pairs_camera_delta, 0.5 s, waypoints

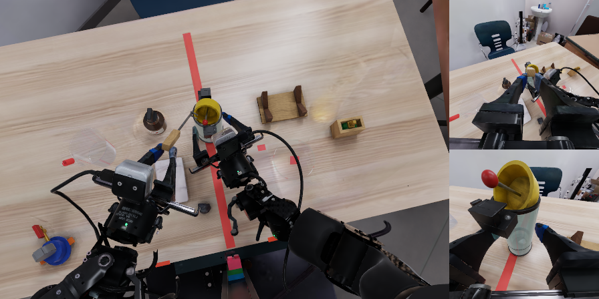R -33 -59 730, -46 -80 38, 88 -46 10, 60. L -91 0 545, 31 -83 47, 95 29 -10, 12. Camera 779, 1 -21 -98

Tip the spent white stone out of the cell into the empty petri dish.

R: position x=+1 y=-1 z=+2 rotation rx=-0.8 ry=+0.2 rz=+0.3 grip=-40 | L: position x=-2 y=+17 z=+28 rotation rx=+5.9 ry=+2.6 rz=-2.7 grip=-12
